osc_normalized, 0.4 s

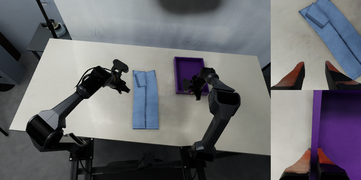R 381 -331 25, -2 0 -100, 100 2 -2, 8. L 300 113 218, 36 -21 -91, -52 -85 -1, 35. Camera -104 21 952, 46 1 -89, 7 -100 2

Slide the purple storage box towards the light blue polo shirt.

[-0.203, 0.225, 0.007, -0.005, -0.009, -0.027, 1.00, 0.000, 0.000, 0.000, 0.000, 0.000, 0.000, 0.28]
